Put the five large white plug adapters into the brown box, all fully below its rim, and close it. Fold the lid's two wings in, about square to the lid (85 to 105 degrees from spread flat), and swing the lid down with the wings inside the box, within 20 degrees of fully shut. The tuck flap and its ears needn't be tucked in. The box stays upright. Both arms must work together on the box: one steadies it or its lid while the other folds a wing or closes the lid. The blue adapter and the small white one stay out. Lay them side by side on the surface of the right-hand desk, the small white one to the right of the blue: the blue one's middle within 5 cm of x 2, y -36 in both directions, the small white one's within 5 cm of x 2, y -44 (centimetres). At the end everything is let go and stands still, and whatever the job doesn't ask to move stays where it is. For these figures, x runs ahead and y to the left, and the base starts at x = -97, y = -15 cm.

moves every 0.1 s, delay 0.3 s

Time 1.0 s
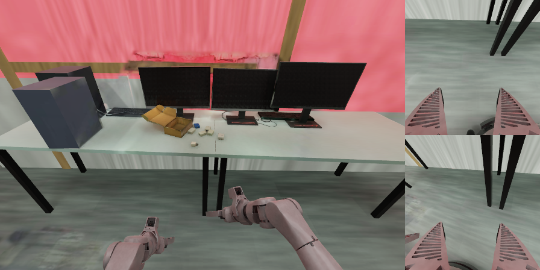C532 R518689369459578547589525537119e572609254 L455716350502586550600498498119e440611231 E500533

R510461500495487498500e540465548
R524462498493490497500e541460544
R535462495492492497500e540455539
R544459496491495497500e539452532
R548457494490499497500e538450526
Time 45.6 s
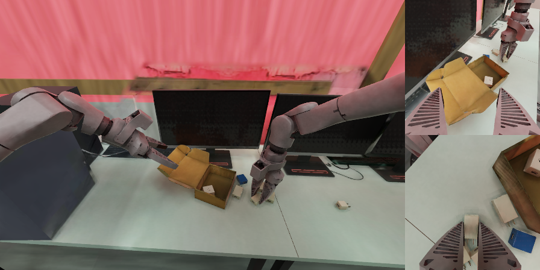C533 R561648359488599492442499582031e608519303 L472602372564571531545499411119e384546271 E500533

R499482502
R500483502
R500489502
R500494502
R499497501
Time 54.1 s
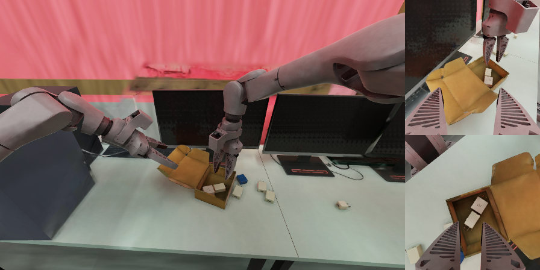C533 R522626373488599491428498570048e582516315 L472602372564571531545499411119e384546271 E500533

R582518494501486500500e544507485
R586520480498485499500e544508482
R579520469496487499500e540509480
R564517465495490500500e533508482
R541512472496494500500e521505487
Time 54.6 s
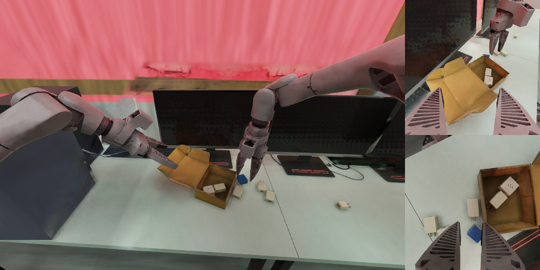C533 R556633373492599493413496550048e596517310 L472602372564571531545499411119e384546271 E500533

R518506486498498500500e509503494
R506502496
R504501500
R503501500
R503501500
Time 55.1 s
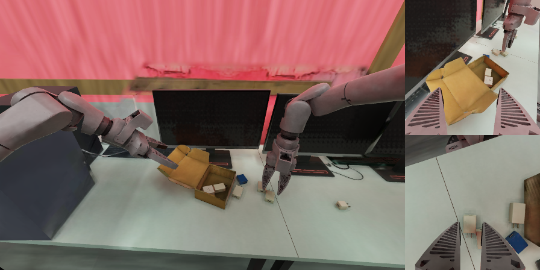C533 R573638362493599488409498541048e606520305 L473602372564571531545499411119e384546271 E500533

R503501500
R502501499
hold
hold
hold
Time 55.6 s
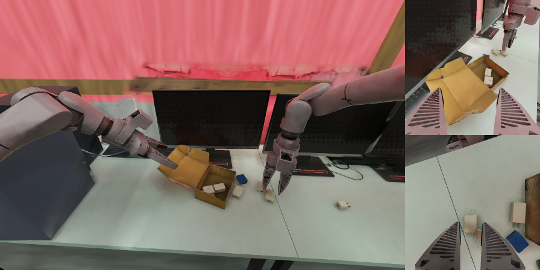C533 R574638363493599488409498541048e606520305 L472602372564571531545499411119e384546271 E500533

hold
R501506501
R501512501
R500515499
R499515499
R499515500499501500500
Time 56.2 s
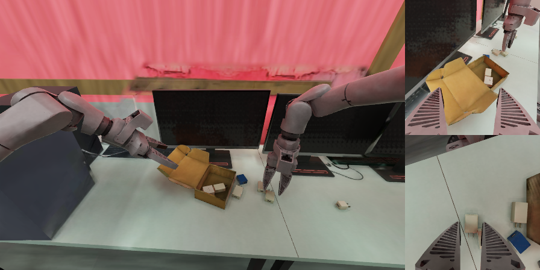C533 R575640363493599488409499541048e606521305 L472602372564571531545499411119e384546271 E500533

R498515501
R496512500
R495508499
R496503500500500501460
R496500500500500501460
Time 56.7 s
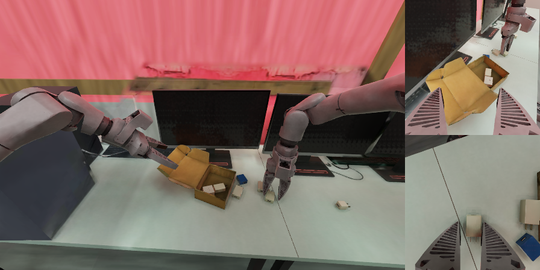C533 R575647362493599487409499542048e605525306 L472602372564571531545499411119e384546271 E500533

R497499500500499501466
R497499500500499501466
R497499500500500500466
R498494500500502500490
R498488501501505500490
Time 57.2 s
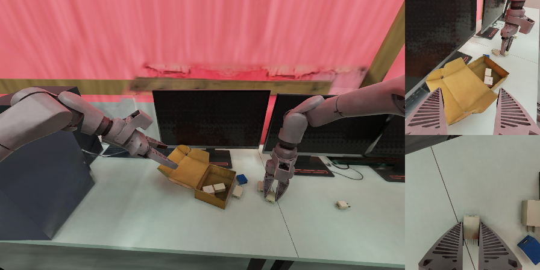C533 R575648362493599487409499542034e605526306 L472602372564571531545499411119e384546271 E500533

R500484502501506500490
R503483501500506500490
R503483501500506500490
R503484502500506499490
R502484502501506499490
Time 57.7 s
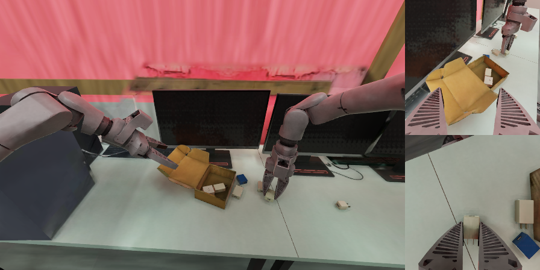C533 R574643362491599487412498548034e607522305 L472602372564571531545499411119e384546271 E500533

R502484501501512500490
R502483501500518500490
R503489502500512499490
R503493501501508499490
R502493499500510500490
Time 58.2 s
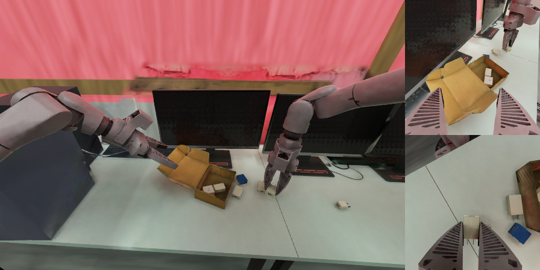C533 R574636362489599489423498563034e610517302 L472602372564571531545499411119e384546271 E500533

R502494501500507500490
R503497501
R502499499
R502500499
R502500499
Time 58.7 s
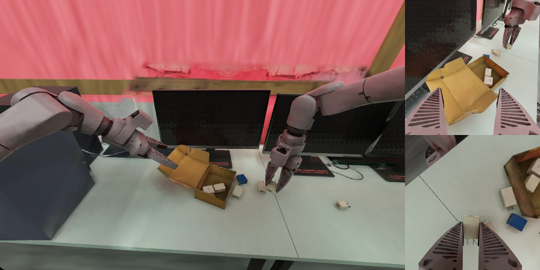C533 R574633362488599491430498571034e612514299 L472602372564571531545499411119e384546271 E500533

R502500500
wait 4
R498499505501501500490e497499502
R489497517502505499490e490499508
R475494533504509498490e479500517
R460494543504513498490e467502523
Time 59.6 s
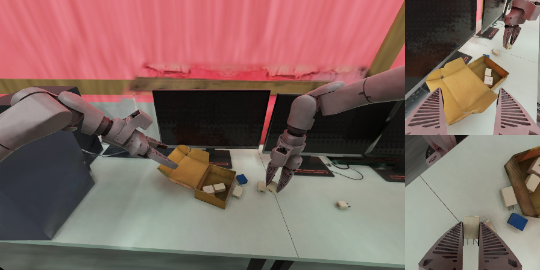C533 R574633362489599491430499572034e610514301 L472602372564571531545499411119e384546271 E500533

R447495544504515498490e458505527
R435496539503516499490e452508527
R426498528501517500490e448510524
R422501515499517501490e446512520
R423504501497515502490e449513515
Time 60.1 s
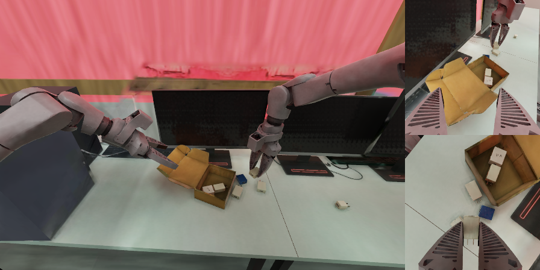C533 R554629383489599500451495587034e596515310 L472602372564571531545499411119e384546271 E500533

R431505491496512502490e455513510
R445505487496509502490e465512506
R465505489497505501490e478508503
R485503494e490505501
R494501497
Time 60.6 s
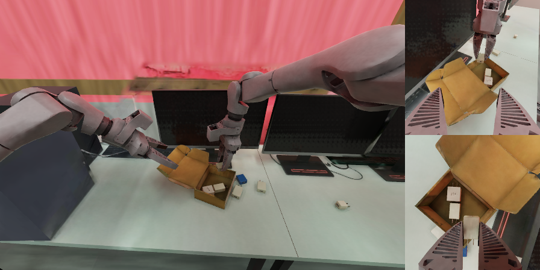C533 R520629385486599499475497597034e575520317 L472602372564571531545499411119e384546271 E500533

R498501499
R498501499
R498501499
R498501499
hold
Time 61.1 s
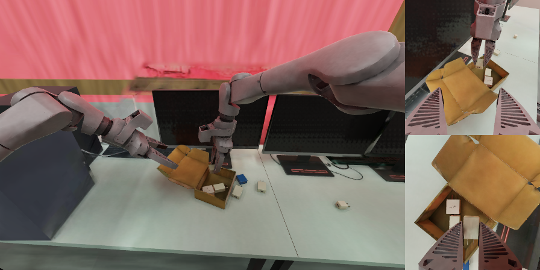C533 R516630384486599498477499597034e571521318 L472602372564571531545499411119e384546271 E500533

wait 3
R499506500
R498512501
R497514501
R497515500
R498515500
R499516500
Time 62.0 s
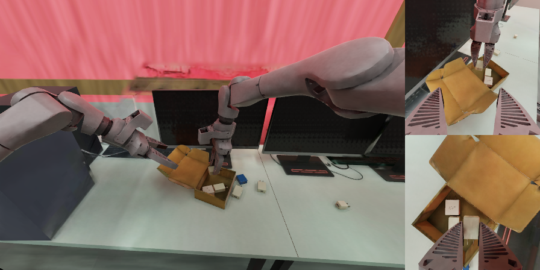C533 R516633384486599498477499597034e570524318 L472602372564571531545499411119e384546271 E500533

R499516500
R500516499
R501516499
R501516500
R501515500
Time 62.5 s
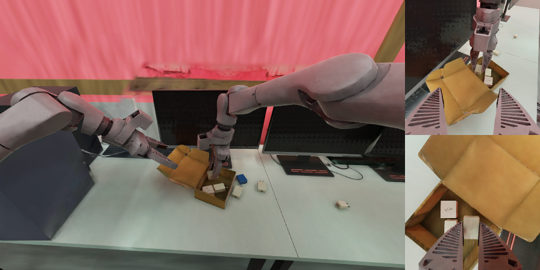C533 R515641384485599498477499597034e568529318 L472602372564571531545499411119e384546271 E500533

R500512500
R500508500
R501505500500499500514
R501502500500499500508
R501501500500499500507
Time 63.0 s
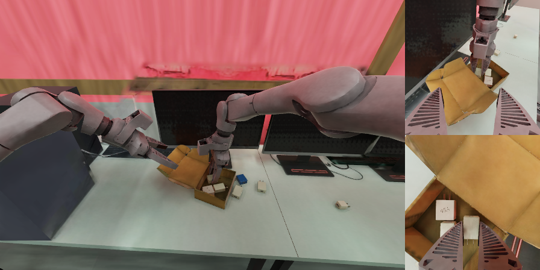C533 R515646384485599498477499597034e567533318 L472602372564571531545499411119e384546271 E500533

hold
hold
hold
R501495499
R500488499
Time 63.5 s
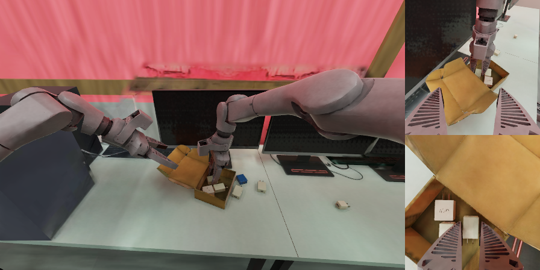C533 R515647384485599498477499597040e567534318 L472602372564571531545499411119e384546271 E500533

R501483501
R501482502
R500482502
R499482502
R498481502501500500500
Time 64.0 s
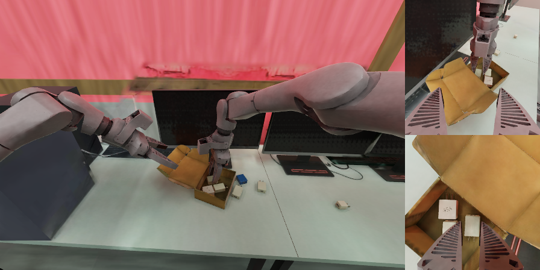C533 R515643383486599497475499597040e568530318 L472602372564571531545499411119e384546271 E500533

R498481501e500483500
R498481501500493500505
R500482503501487499505
R498484503501483499507
R499484502501481499505
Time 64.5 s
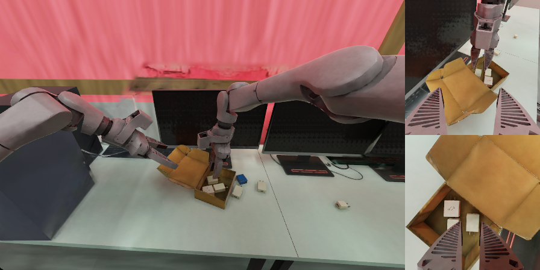C533 R515635383486599497472499596042e568525318 L472602372564571531545499411119e384546271 E500533

R499488501501484499506e494495500
R499492500501487499500
R496492501501493500500
R498496501
R500498501
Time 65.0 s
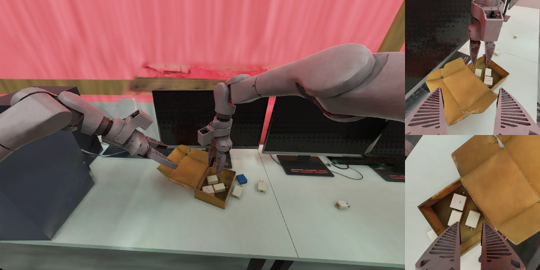C533 R515629384490599495446499584050e566524318 L472602372564571531545499411119e384546271 E500533

R500498501
R500498501
R500498501
hold
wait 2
R504500503501499500500e503498500
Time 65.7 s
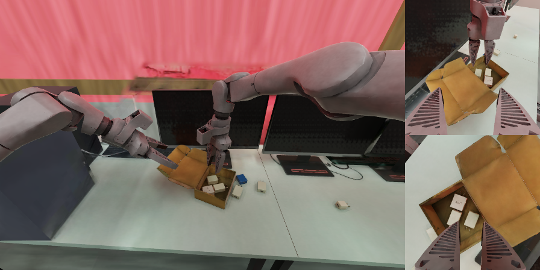C533 R515628384490599495445499583050e567523318 L472602372564571531545499411119e384546271 E500533

R516501511504495499500e509497500
R530502519507490498500e518496499
R542503522508486498500e525496498
R551505519507482498500e531496497
R557507511506480498500e535496495
R559509499504479498500e538496492
R560510485500479498500e538496490
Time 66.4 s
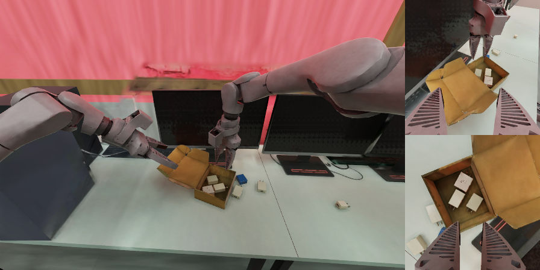C533 R532630393495600504428493570050e575522317 L472602372564571531545499411119e384546271 E500533

R558511474497480499500e535498489
R552511467495482499500e531499489
R545510464493485499500e526500489
R534507468494489500500e519500491
R520504479496494501500e513499494
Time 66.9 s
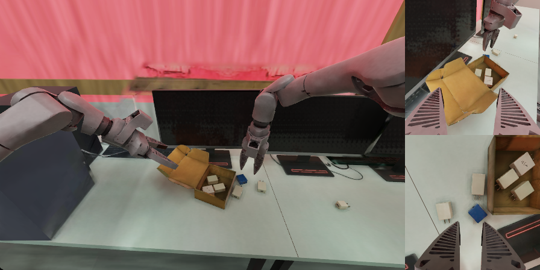C533 R560636385498600503408497538050e591520313 L472602372564571531545499411119e384546271 E500533

R507501491e506500497
R502500498
hold
hold
hold
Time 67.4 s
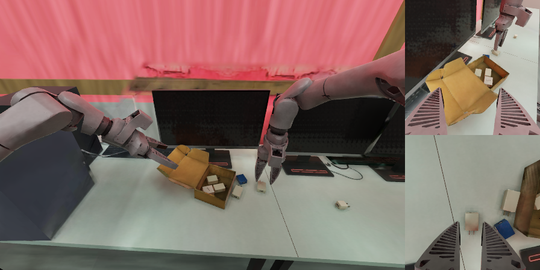C533 R570638376498600496404499528050e597521310 L472602372564571531545499411119e384546271 E500533

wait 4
R497505501500499500500
R495511501500498500500
R496515500
R498516499
R499516499
R500516500
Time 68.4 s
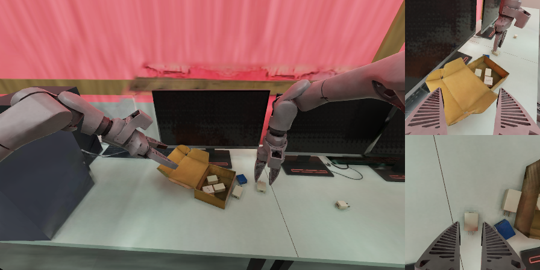C533 R569641376497600497404498527050e596523311 L472602372564571531545499411119e384546271 E500533

R500513501
R500509501
R499505501501500499460
R500502502501500499460
R500500502501501500466
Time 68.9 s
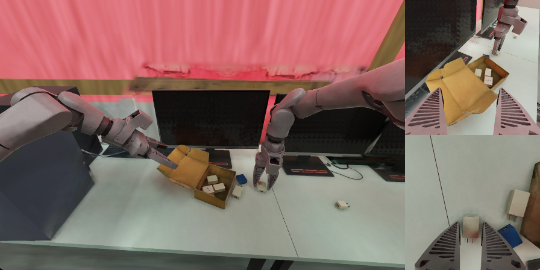C533 R569647375497600496404498526050e595526312 L472602372564571531545499411119e384546271 E500533

R500500502500501500466
R500500502500500500466
R500495500500504500490
R500489499500507500490
R503484503501509500490
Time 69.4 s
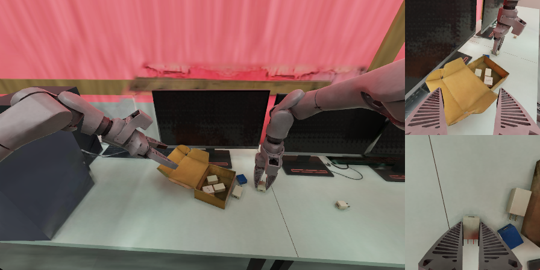C533 R569648376498600497404499526035e596526311 L472602372564571531545499411119e384546271 E500533

R504485503501514499490
R504486503500519499490
R504487503500520499490
R505487503501521499490
R505487502501521500490
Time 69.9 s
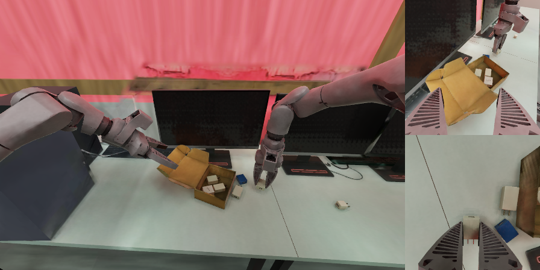C533 R568642375497600497411499545035e598521310 L472602372564571531545499411119e384546271 E500533

R505486502501521500490
R505487502500521499490
R504487502500521499490
R504489502500517499490
R505491502500514499490
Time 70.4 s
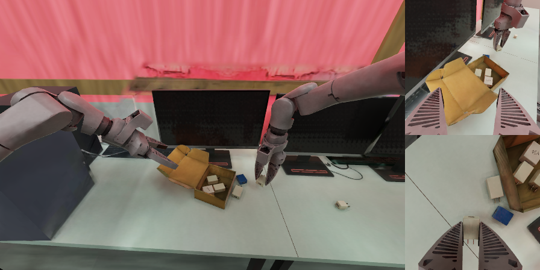C533 R568636375496600498433498574035e602515307 L472602372564571531545499411119e384546271 E500533

R504495501500508499490
R504498501
R503499500
R503499500
R503499501
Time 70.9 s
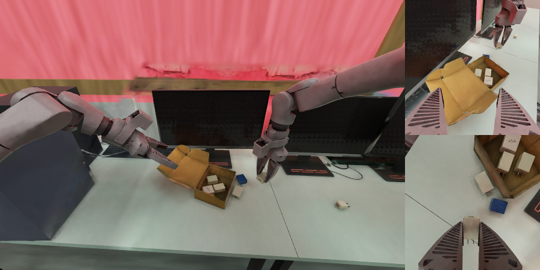C533 R569633375496600499448499585035e603512306 L472602372564571531545499411119e384546271 E500533

R503499501
R502500501
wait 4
R493499502501501500490e498499501
R476496506502503501490e489498506
R451493511502505502490e477497512
R434491511502506501490e465497517
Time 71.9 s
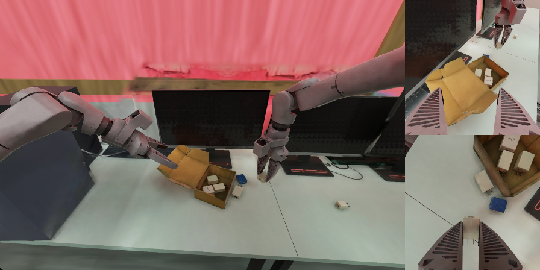C533 R570633375497600499449499586035e600512307 L472602372564571531545499411119e384546271 E500533

R425494503502507500490e459498517
R425497492500507500490e457499515
R432500482498506499490e459500512
R447502481498505499490e466501508
R467502485499503499490e479501504
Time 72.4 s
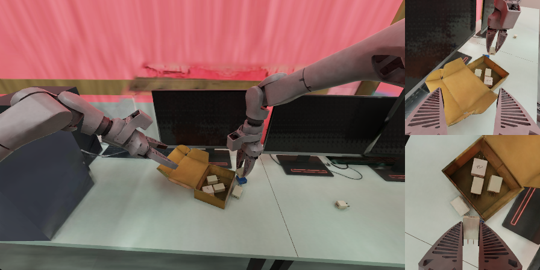C533 R539629378495600502461496592035e588511313 L472602372564571531545499411119e384546271 E500533

R485501494e491501502
R494501498
R496500500
R496499500
R496499500
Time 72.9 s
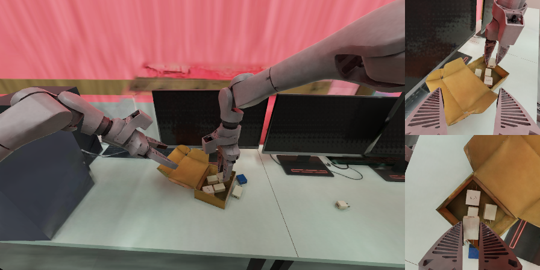C533 R525630373497600500466499594035e577511316 L472602372564571531545499411119e384546271 E500533

R496500500
R498500500
hold
hold
hold
hold
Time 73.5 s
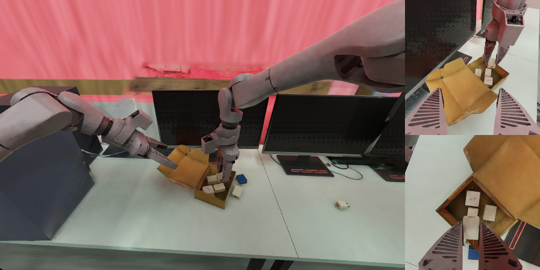C533 R524630373496600500466499594035e577512316 L472602372564571531545499411119e384546271 E500533

hold
R498505500
R495510500
R497514500
R499516500
R501516500
R502516500
R503516500
R503512500
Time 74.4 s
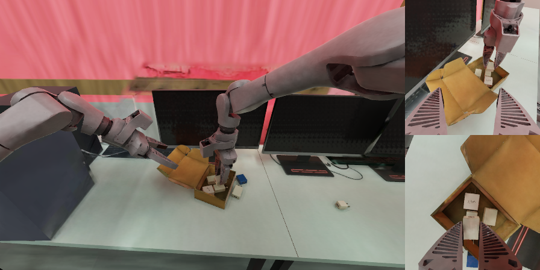C533 R522636373495600500466498594035e576515317 L472602372564571531545499411119e384546271 E500533

R503508500
R503507501
R503506500500500500514
R503503500500500500508
R503502500500500500507
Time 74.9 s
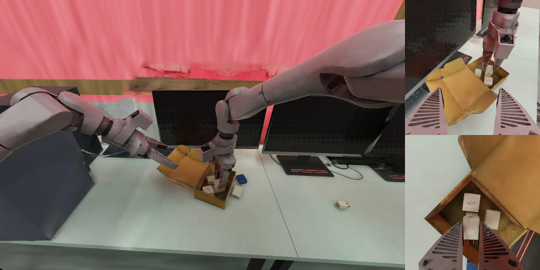C533 R522640373495600500466498594035e575518317 L472602372564571531545499411119e384546271 E500533

R503502500
R503501499
R503501499
R502495500500500500517
R501488501500500500517
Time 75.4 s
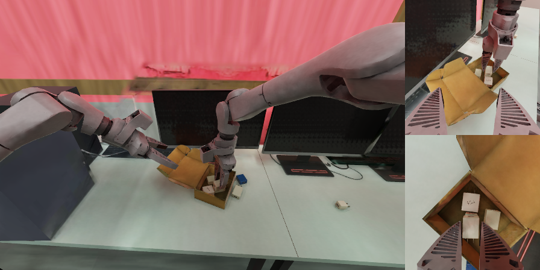C533 R522641373495600500467498594041e576518317 L472602372564571531545499411119e384546271 E500533

R501484501500500500509
R500483500
R499482500
R498481500
R498481501
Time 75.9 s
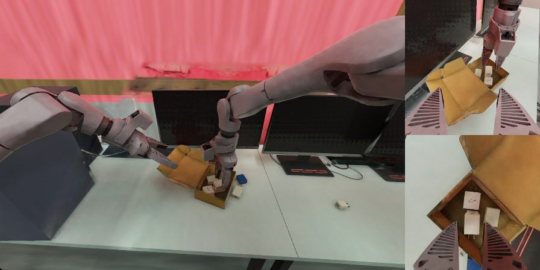C533 R523637373496600500466499594056e576516317 L472602372564571531545499411119e384546271 E500533

R498486501
R498492501
R498496499
R499497499
R499497500
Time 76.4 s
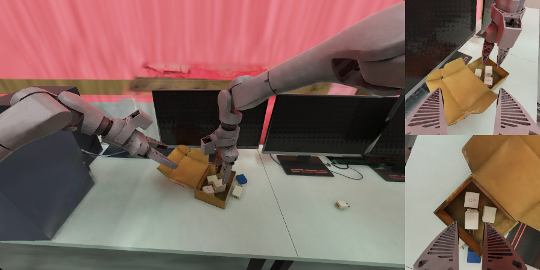C533 R523631373495600500466498594056e577512316 L472602372564571531545499411119e384546271 E500533

R499497501
R498497500
R499498500
hold
hold
hold
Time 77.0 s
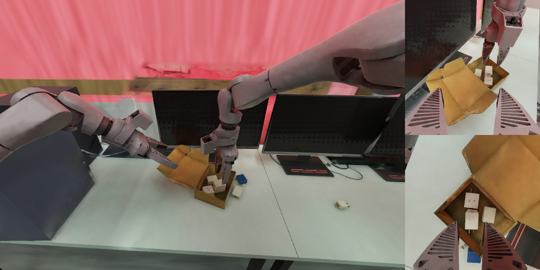C533 R523631373495600500466498594056e578512316 L472602372564571531545499411119e384546271 E500533

R506500505500500501500e503502500
R522501517498502503500e513507499
R545503529497504506500e524514497
R563506532498504506500e531518495
R565506526499504505500e530517494
R549506514499502503500e521513495
R524504504e509507498
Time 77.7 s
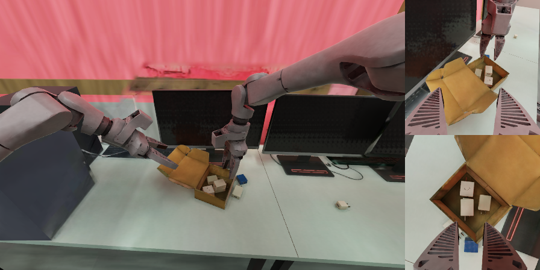C533 R537630382488599498470498595056e583515315 L472602372564571531545499411119e384546271 E500533

R507504500
R503504499
R502503498
R502503498
R502503498
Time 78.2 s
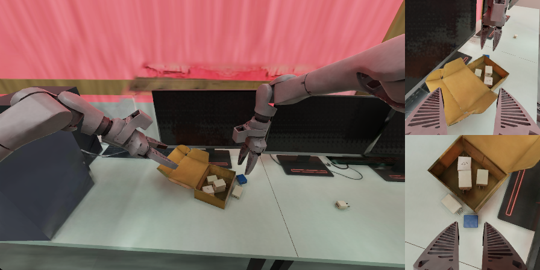C533 R549631386485599498473498596056e590519313 L472602372564571531545499411119e384546271 E500533

R502502498
R501501499
hold
hold
hold
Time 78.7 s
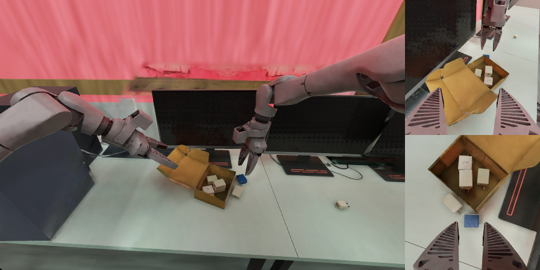C533 R550632385486599497472498596056e590520314 L472602372564571531545499411119e384546271 E500533

hold
R500506500
R500512500
R500515500
R499516501
R499516501
R499516500500499500500
R499515500
R498514501
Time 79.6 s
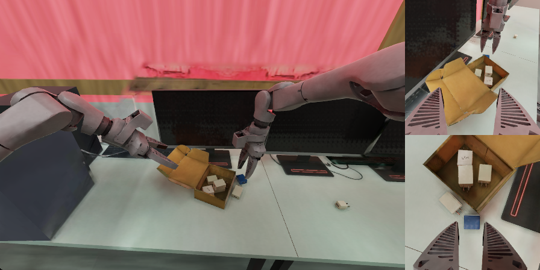C533 R550639386486599497472499596056e589523314 L472602372564571531545499411119e384546271 E500533

R498515501
R498515500
R498510500
R499506501
R499505501
